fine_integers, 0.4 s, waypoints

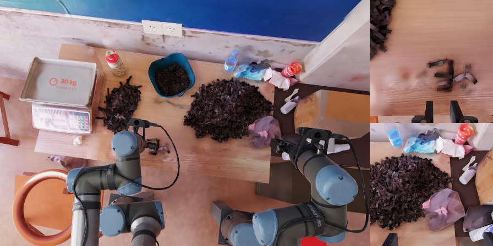R 372 -329 425, 49 -1 -87, -1 -100 0, 87. L 318 197 209, 13 -1 -99, -1 -100 1, 21. Camera 210 3 1254, 21 3 -98, 13 -99 0
37235,-32924,42474,30346,-64,7904,8746,31786,19693,20931,31269,-122,2100,2116

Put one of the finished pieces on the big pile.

37235,-32924,42474,30346,-64,7904,8747,29715,15373,11254,31452,-133,55,2138
